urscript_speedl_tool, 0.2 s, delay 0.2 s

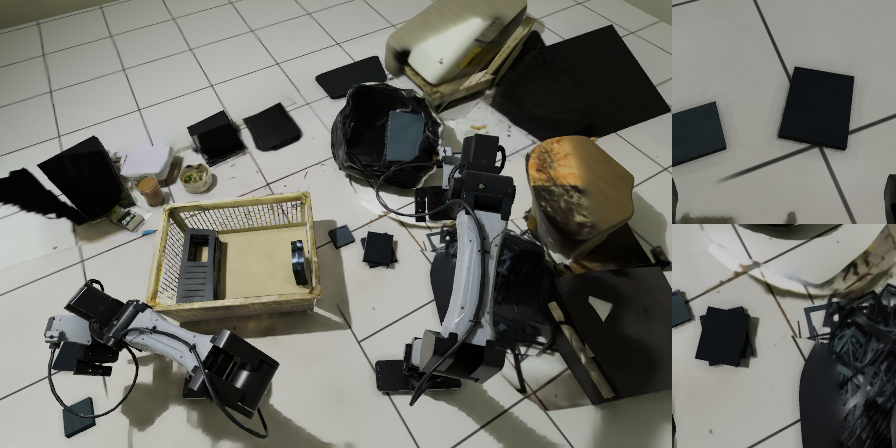R 214 646 462, -1 85 52, 100 -1 3, 98. L -556 815 216, -75 65 -13, -15 2 99, 98. Camera 972, -2 84 55, 100 2 0

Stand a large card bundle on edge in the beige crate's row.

speedl(in_tool([0.000, 0.000, 0.000, 0.00, 0.00, 0.00]), a=5) # right
rq_move(0) # right
speedl(in_tool([0.002, -0.001, -0.001, 0.00, 0.02, -0.01]), a=5) # left
rq_move(0) # left
